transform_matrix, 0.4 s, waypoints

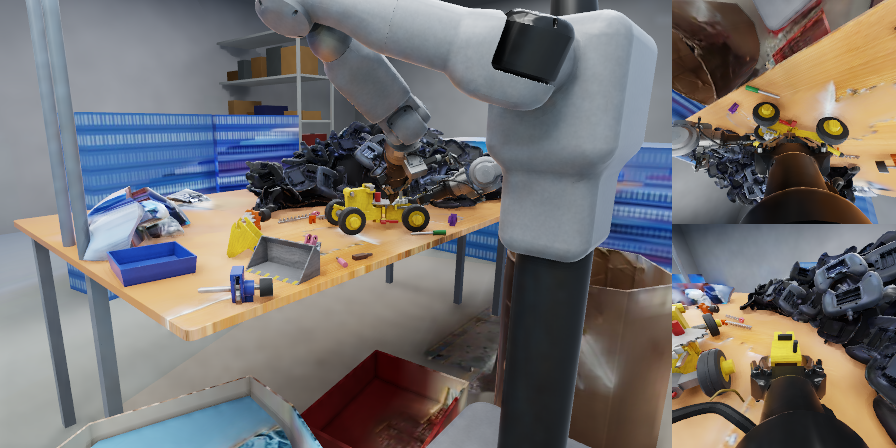R 563 -316 13, 83 32 -46, 35 -94 0, 73. L 426 -80 85, 48 -50 -72, 50 83 -25, 0. Camera -249 853 295, 67 -71 -23, -73 -68 0
right matrix: 0.433 0.355 0.829 0.563 0.162 -0.935 0.316 -0.316 0.887 -0.002 -0.462 0.013; gripper: 0.073
left matrix: -0.725 0.498 0.476 0.426 0.240 0.830 -0.504 -0.080 -0.646 -0.251 -0.721 0.085; gripper: 0.000

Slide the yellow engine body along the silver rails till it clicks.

right matrix: 0.428 0.354 0.832 0.567 0.157 -0.935 0.317 -0.314 0.890 -0.005 -0.456 0.012; gripper: 0.032
left matrix: -0.725 0.498 0.476 0.426 0.240 0.831 -0.503 -0.079 -0.645 -0.250 -0.722 0.085
